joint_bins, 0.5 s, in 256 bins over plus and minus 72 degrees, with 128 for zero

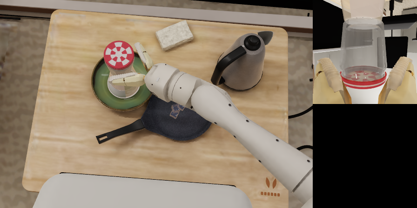R joints -36 60 79 90 2 15 -64, 595 92 219, 48 83 -30, -87 50 1, 105. Camera 147 -27 1333, 29 2 -96, 7 -100 0

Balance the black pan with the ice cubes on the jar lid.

115 121 129 154 113 106 115 184
